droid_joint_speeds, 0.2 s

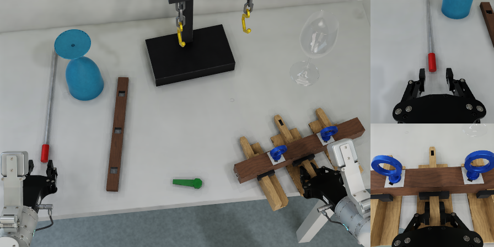R joints 60 71 -97 -112 80 2 -25, 479 -227 29, 78 27 -57, 33 -94 -1, 14. L joints -57 76 94 -109 -84 -7 29, 509 331 47, 88 -5 -47, -5 -100 0, 33. Camera 93 53 1040, 45 -2 -89, -5 -100 0

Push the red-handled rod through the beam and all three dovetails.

[-0.01, -0.02, -0.01, 0.03, -0.02, 0.00, 0.01, 1.00, -0.02, 0.00, -0.01, 0.03, -0.05, 0.07, -0.03, 0.52]
